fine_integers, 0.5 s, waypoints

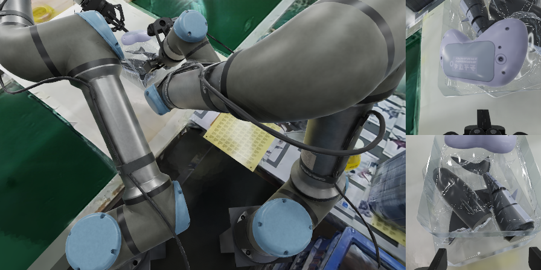R 571 73 105, 40 34 -85, 52 -85 -9, 88. L 786 212 76, -21 -67 -71, -53 69 -49, 0. Camera -39 -5 776, 44 -6 -90, -8 -100 3
57137,7295,10514,-27196,-7328,-7254,8758,78608,21203,7630,6242,-25111,9076,0

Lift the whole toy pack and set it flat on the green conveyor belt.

57063,7354,9687,-27235,-7315,-7202,8760,78359,21262,6955,6244,-25117,9060,5
